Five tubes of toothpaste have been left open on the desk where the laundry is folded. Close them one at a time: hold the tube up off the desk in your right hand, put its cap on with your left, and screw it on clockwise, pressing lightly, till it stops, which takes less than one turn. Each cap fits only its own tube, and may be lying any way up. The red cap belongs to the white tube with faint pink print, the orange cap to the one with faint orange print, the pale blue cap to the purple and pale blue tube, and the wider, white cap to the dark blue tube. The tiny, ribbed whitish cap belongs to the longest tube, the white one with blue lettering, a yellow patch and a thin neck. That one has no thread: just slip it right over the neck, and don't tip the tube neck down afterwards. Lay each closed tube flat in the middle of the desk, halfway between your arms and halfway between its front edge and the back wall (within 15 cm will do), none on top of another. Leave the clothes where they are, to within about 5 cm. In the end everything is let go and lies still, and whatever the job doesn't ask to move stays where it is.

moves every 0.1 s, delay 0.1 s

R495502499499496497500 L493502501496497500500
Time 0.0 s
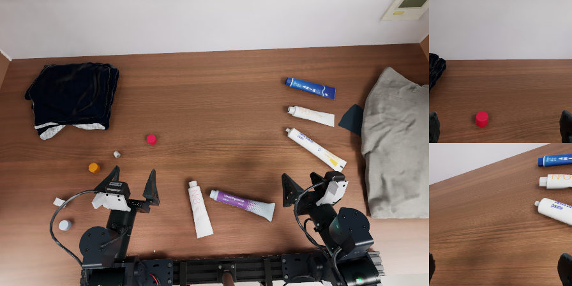C569 R555667290474532591592537513091 L450656291513507599599492488092

R489504499497492493500 L486505502492494499500
R475510496494479484500 L468509502481485498500
R462511494493468478500 L454505500474478496500
R450507491496456474481 L440503497469472494490
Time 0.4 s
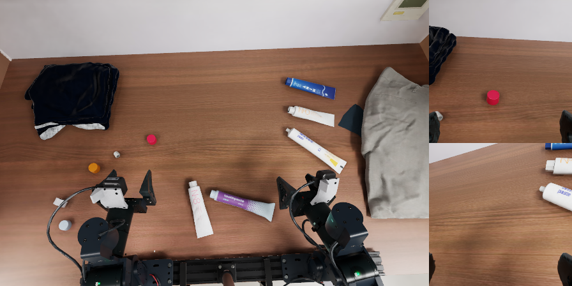C569 R551673289468544584593530519091 L444663291503526596599489499092

R443503490500448473481 L432505495467469492490
R440506486503442476475 L429509488466468490485
R439510484504439479483 L428511484466468488490
R444510483506443485492 L430513477467469485488
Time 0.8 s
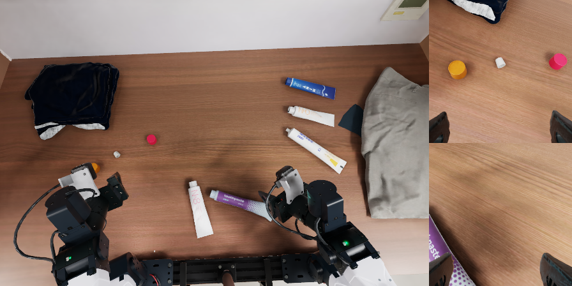C569 R535682284447565554578512562061 L422671287480569570591487540075

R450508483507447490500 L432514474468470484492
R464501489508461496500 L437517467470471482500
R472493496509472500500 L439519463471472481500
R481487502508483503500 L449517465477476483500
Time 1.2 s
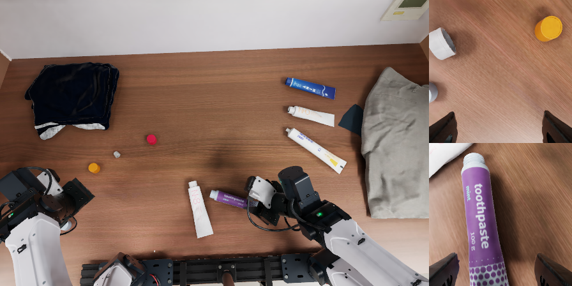C569 R522690277437575522538505592056 L400682273487597519564493577065

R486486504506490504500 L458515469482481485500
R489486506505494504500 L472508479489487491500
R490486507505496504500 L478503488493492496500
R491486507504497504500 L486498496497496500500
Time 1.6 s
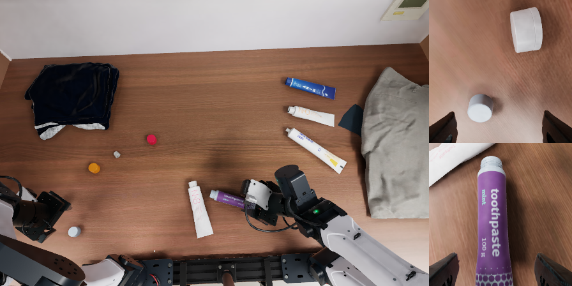C569 R521690276436574519532504595056 L391688264502600501549499587065

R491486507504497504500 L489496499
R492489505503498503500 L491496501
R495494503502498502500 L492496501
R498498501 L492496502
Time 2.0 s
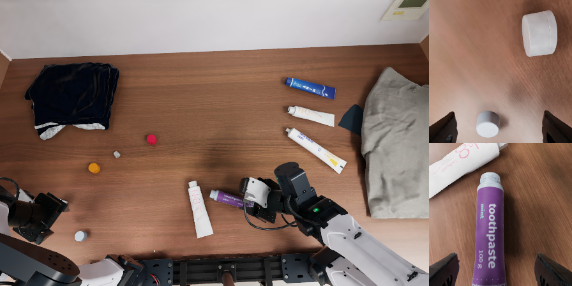C569 R519687278433572520530501595056 L390688263502600500548499588065

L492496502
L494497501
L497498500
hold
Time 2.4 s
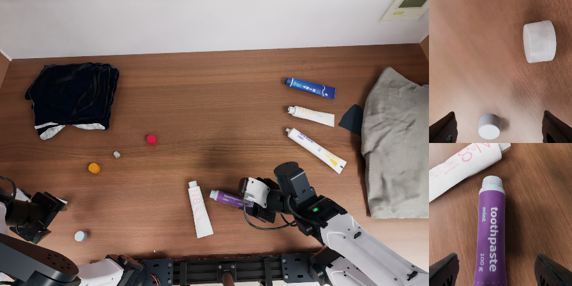C569 R519687278433571520529501596056 L389687264500600500548500588065

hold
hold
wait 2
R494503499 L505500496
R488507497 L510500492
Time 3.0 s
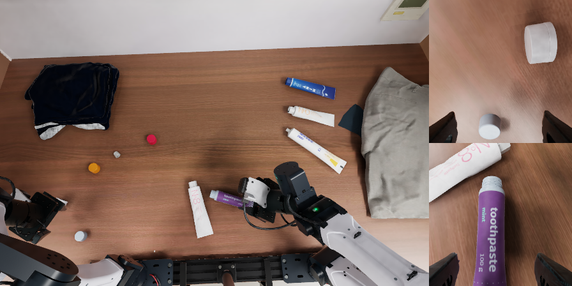C569 R518687278432571520529501596056 L388687264500600500547500588065

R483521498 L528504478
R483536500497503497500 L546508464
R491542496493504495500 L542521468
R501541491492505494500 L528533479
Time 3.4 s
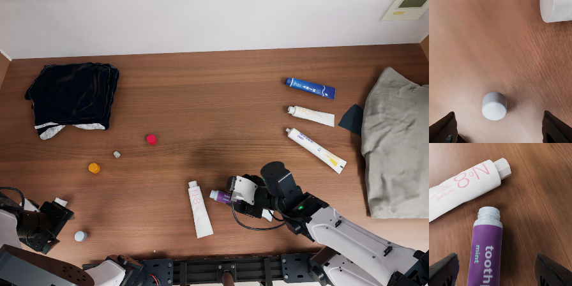C569 R509691281429567521525497597056 L398689255500600500545500589065

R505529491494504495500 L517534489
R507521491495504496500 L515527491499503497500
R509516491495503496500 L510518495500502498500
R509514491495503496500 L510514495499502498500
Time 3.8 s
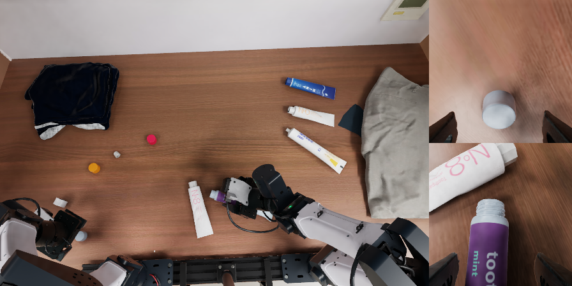C569 R508695281430568521527498596056 L400697254499600500545500589065

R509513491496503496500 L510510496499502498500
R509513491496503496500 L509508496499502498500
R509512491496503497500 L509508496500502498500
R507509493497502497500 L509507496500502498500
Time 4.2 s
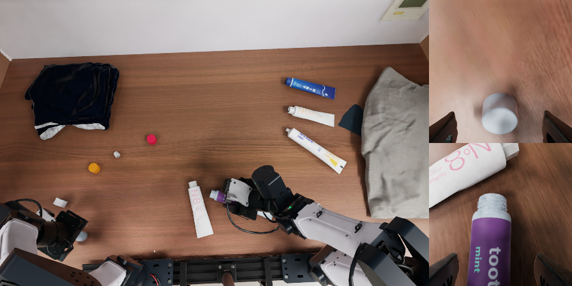C569 R509697280432570520528500596056 L400697253499600500545500589065

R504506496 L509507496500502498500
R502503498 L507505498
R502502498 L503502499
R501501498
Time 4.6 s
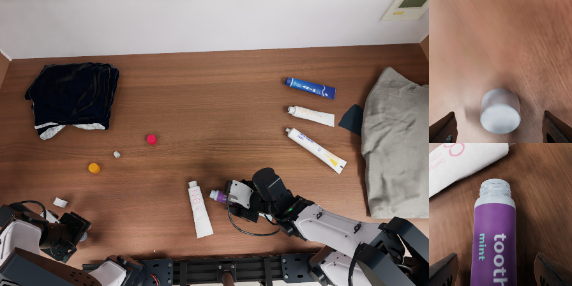C569 R510698279433571520529500596056 L403699252501600499546500589065

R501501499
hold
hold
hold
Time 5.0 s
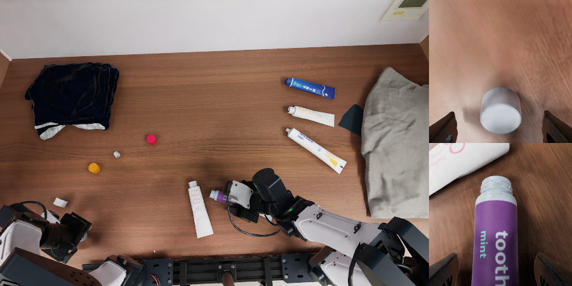C569 R510699279433571520529500596056 L403699252501600499547500588065

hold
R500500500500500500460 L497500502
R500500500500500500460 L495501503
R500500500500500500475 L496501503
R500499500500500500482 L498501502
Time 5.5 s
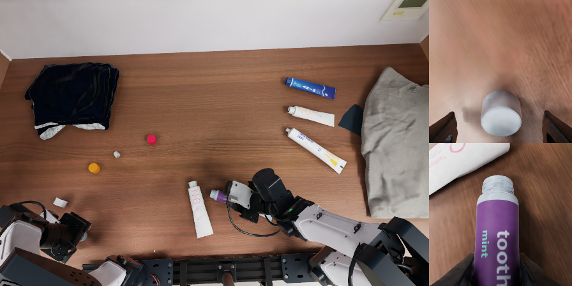C569 R510699279433572520529500596030 L402699252500600500547500588065

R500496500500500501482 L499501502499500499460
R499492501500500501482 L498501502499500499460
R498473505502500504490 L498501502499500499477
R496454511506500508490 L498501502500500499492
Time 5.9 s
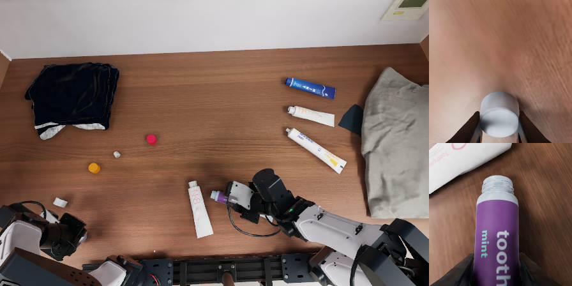C569 R511699278434573518529502596030 L402699252500600500547500588028

R493431528516500518490 L498501501500500499493
R489413543524499526490 L498501502499500499493
R495418541529497527490 L498497502
R499427534531494526490 L498492502
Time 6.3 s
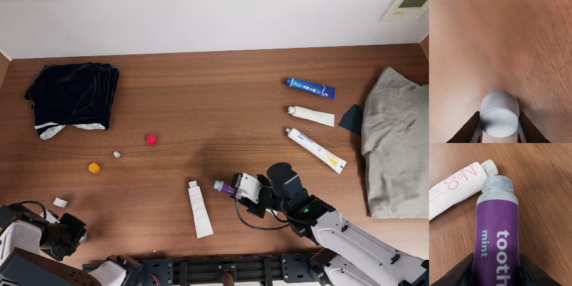C569 R512680287424556533534492594030 L402699252500600500547500588028

R487451520522493517490 L505480517502498494490
R474477506510493508490 L510468533506495491490
R474490500503495503490 L522464556510490485490
R480488504502498502490 L535465569511486478504
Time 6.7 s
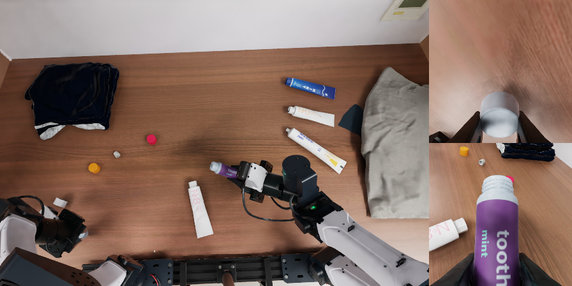C569 R508672291416541535530481594030 L406692258510599501546495589028

R488480510504501503490 L550468572507482471500
R491478512505502504490 L558467571503479468490
R493480511505501504490 L565464565497477466490
R493481510505501504490 L569462561492476465490
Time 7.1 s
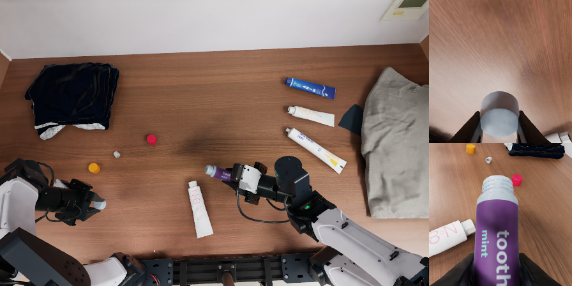C569 R506672291416541535530482594030 L424683278539592505531482593028

R493481509505501504490 L573459554485477466504
R494481509505501504490 L576457549480478466500
R495484508504500503490 L579455542475479468490
R497489505 L581454537470479469490
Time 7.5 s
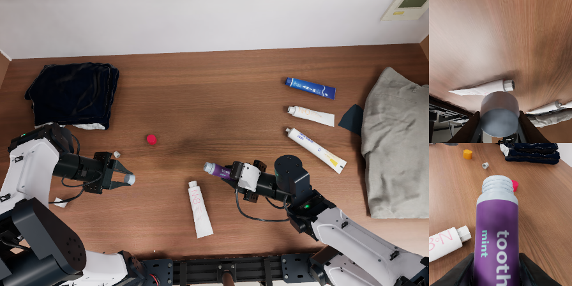C569 R505669292415539537531480593030 L444673290563578498514492599028

R498494502 L583454529465481471504
R500498500 L585455524461482473500
L576466514465485479490
L567475506469488484490
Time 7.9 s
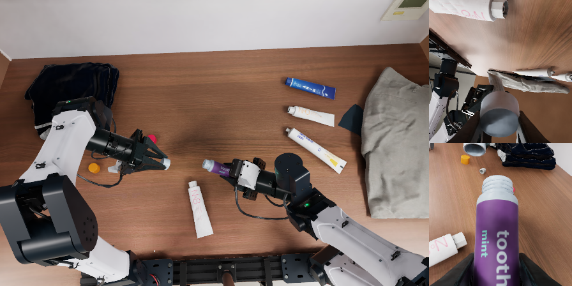C569 R505668293415537537531479593030 L473660297583553483503526596028

L545484502477490490504
L529491501483492493500
L515495500488494496490
L509496498491496497490
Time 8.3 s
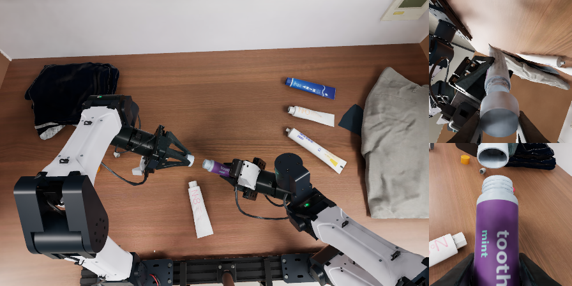C569 R505668293415537537531479593030 L483657298587546481499539592028

L507496498494498497504
L506496498495498497500
L506497498496499497490
L506497498496499497490
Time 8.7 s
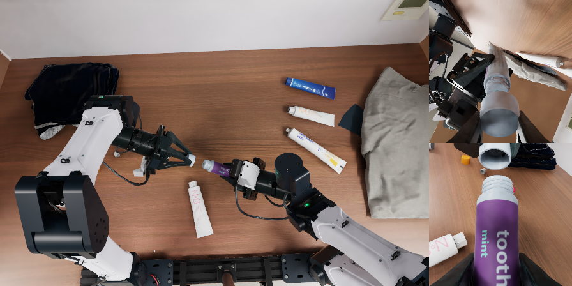C569 R505668293415537537531479593030 L484657298588544481498543590028

L505498498497499498504
L503499499
L502499499498500499490
hold
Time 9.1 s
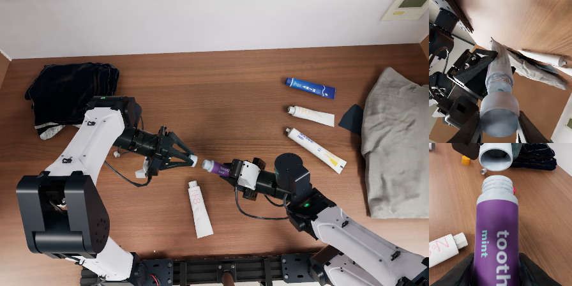C569 R505667293415537537531479593030 L485656297589542481498545589028

L500500500500500500504
hold
L500500500500500500490
L502501500500501502490
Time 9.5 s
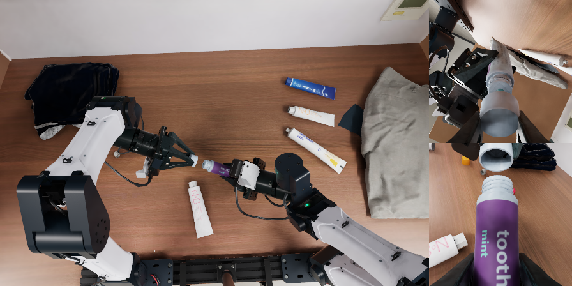C569 R505667293415537537531479593030 L486656297589542481498545589028

L505501500500502504490
L509502500500503505490
L510503501501503506490
L506503502502501505490
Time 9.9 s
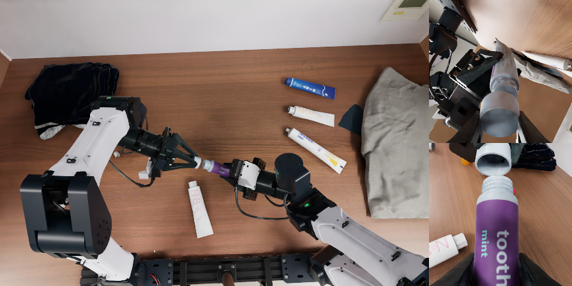C569 R505667293415537537531479593030 L489657296587543477500548588028

L503502503502500504490
L500500502502500503490
L499499501502500503490
L498499501503500503490
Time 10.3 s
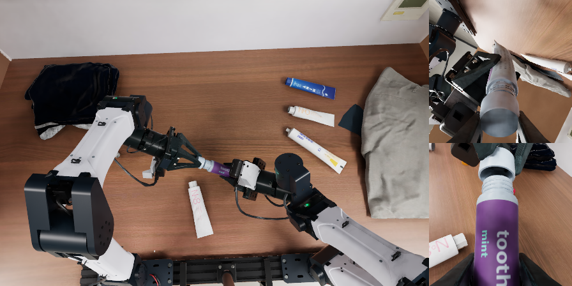C569 R505667293415537537531479593030 L490657296587544477499548588028

L498499501503501503490
L498499501503501502490
L498499502504501502490
L499499502504501502490
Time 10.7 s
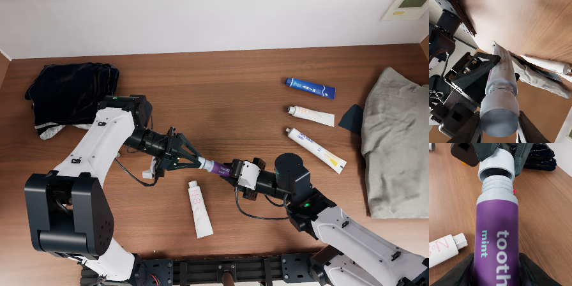C569 R505667293415537537531479593030 L490658296587544477498549587028

L499498501503501501490
L499497501
L500496501
L500497502
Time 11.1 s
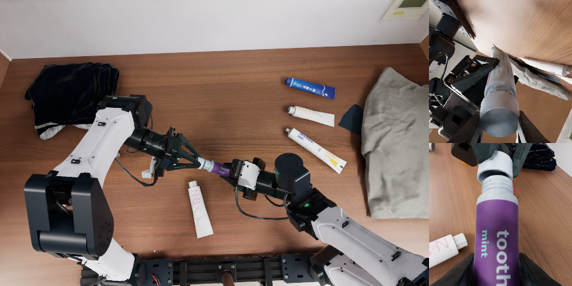C569 R505667293415537537531479593030 L489658296586546477498548588028

L500497502
L500498502
hold
hold
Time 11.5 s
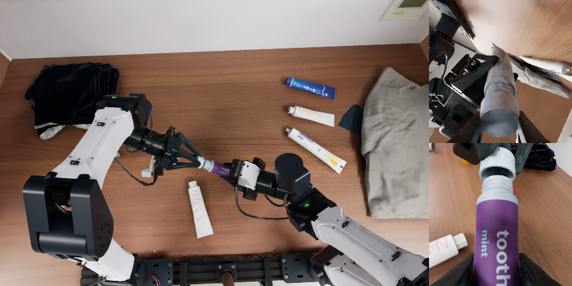C569 R505667293415537537531479593030 L490657297586546477499546589028

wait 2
L501501500
L503501499
L503502499
L504502497
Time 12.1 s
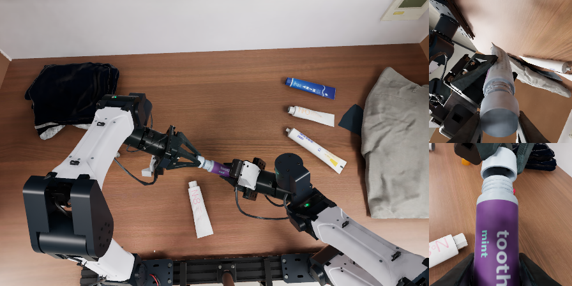C569 R505667293415537537531479593030 L490657297586546477499545589028

L505502496
L506503495497499500490
L507504494496499500490
L508506492495498500490
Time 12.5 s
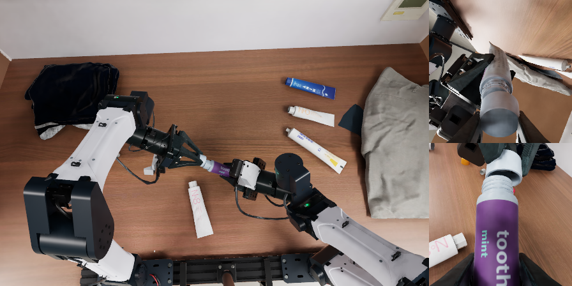C569 R505667293415537538531478592030 L491657298586547479499542591028

L507507491494499500490
R498500498 L508508490493499500490
R498500497 L510507491494499499490
R497499497 L509507490494500499490
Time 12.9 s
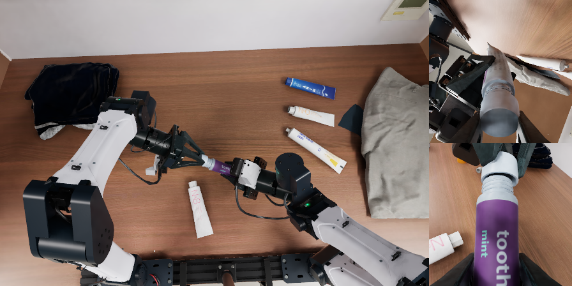C569 R506668294416537540533478592030 L492658298585548481498540591028

R497499496 L511508488493500499490
R496499495 L513509488493501499490
R496499495499497501490 L512508488492501499490
R496499495 L509506489492500498490
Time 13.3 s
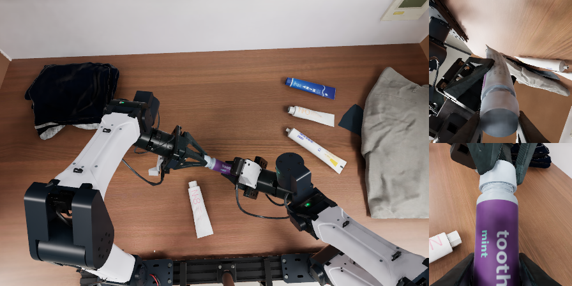C569 R506668294416537539533478592030 L494659298585549480498541591028

R496499496 L500500500500500500490
R496499496
R496499497
R497499497
R497499497 L501500499506505497490
R497499497 L502501499513509495490
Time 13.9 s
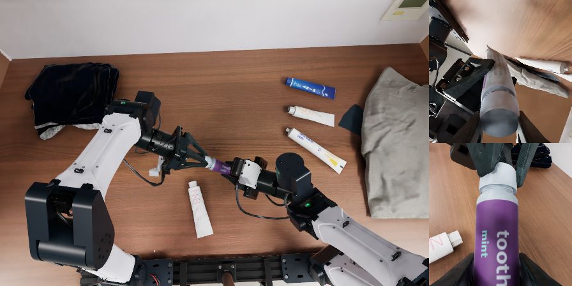C569 R506668294416537539533478592030 L494659297585549480498541591028

R497499497 L503501499519513492490
R497499498 L504501499521514490490
R498499498 L505502500522514490490
R498499499 L506502500523514490490
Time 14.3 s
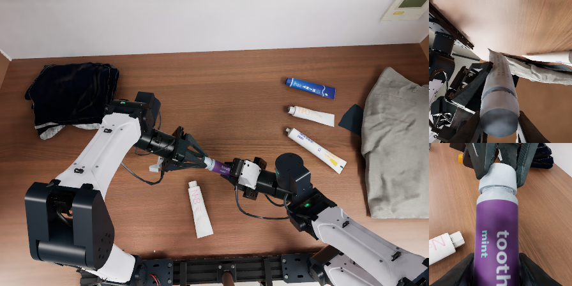C569 R505668294416537538532478592030 L494659297584550479510523597028

L507503500523513490490
L507503500523513490490
L507504499523513490490
R498499497 L507504497524513490490
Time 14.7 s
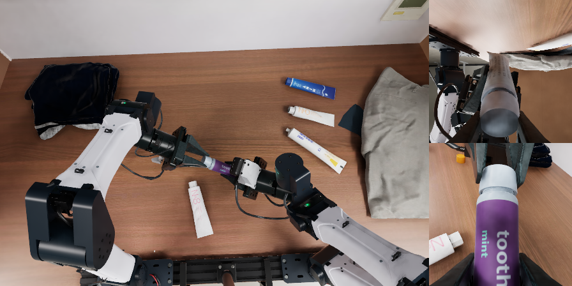C569 R506668294416538540534479592030 L494659297584550480525496597028

R498499497 L507504496524513490490
R497498496500497501490 L507503495524513491490
R497498496500496501490 L507503495524514491490
R496498495499496502490 L500500500500500500490
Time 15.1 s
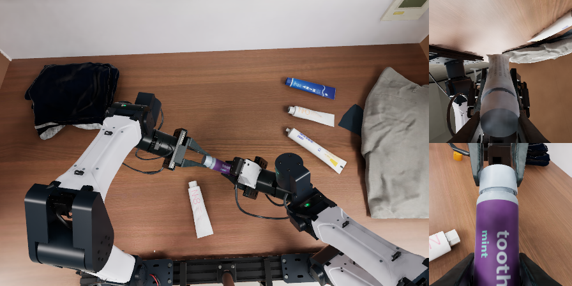C569 R506668295417538541534476591030 L494660297586548481533477591028

R496497494498496502490 L500500500500500500490
R496497494498496502490
R496497495499497502490
R496497496499497502490
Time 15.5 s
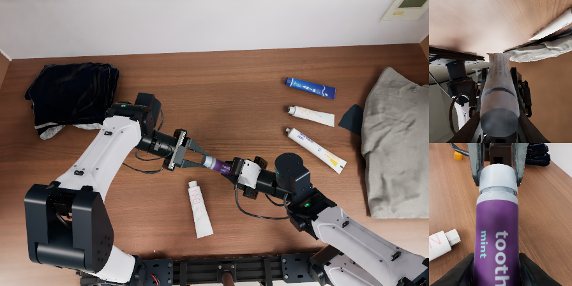C569 R506668295417538540534477591030 L494660297585548481533477591028

R497497495499497502490 L501500500508504498490
R497497496499497502490 L501501499515507496490
R497497496500497502490 L501501497522511494490
R497498496499497502490 L500500500500500500490
R497498496499497502490 L500500500500500500490
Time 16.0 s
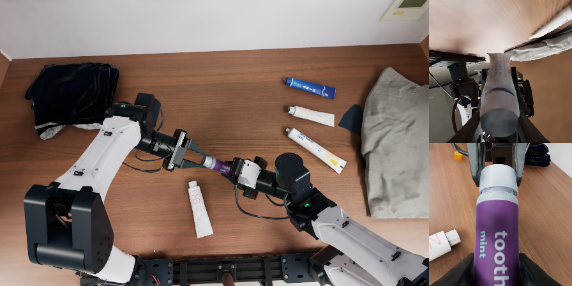C569 R506668295417538540534477591030 L494660297585548481535472589028

R497498496499497502490
R498498496
R498498497
R498499497 L500501501496498500490
R498499497 L501501499491497501490
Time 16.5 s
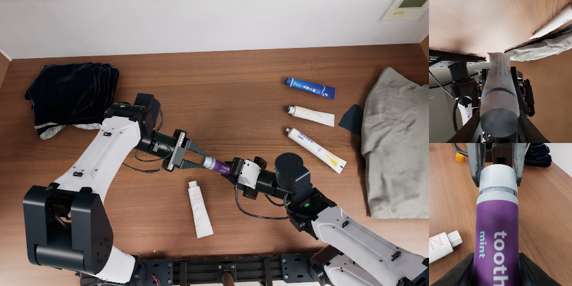C569 R505668294416538539533478592030 L494659297585549481535473590028

R498499497 L501501499487496501490
R499499499 L501501500485495501490
L503503503484493501490
R502501502 L504504504483492501490
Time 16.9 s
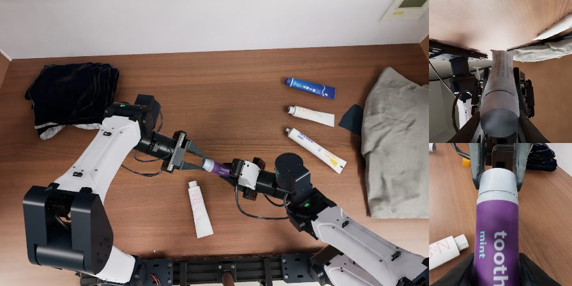C569 R504667293414536536531480593030 L494659295585549479533484593028

R502501503 L505505504486493501490
R502501503 L505505504489496500490
R502501502 L505505503492497499490
R501501502 L505505503494498498490
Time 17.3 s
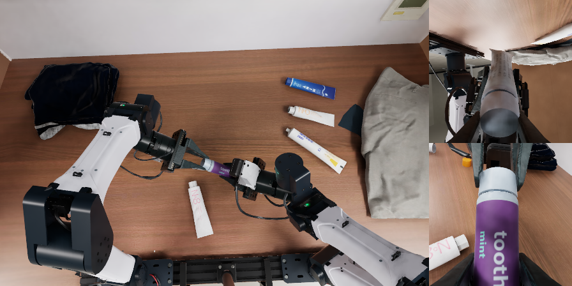C569 R505667293414536536531480593030 L494659295585549479529492595028

R501501502 L506505503495499498490
R502501502 L506505502496499498490
R501501502 L500500500500500500490
R501501502
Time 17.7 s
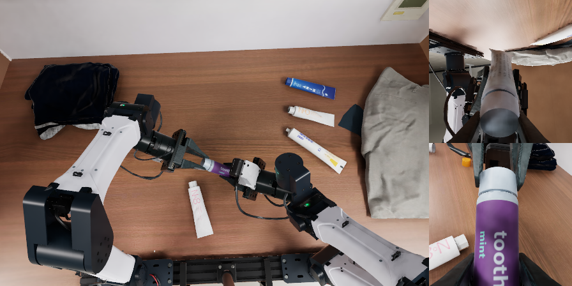C569 R505667293414537537531480593030 L494659295585549479528493596028

R501501502
R502501502
R501501502
R501501502
R501501502
R501501502
R501501502
R501501502
R501501502
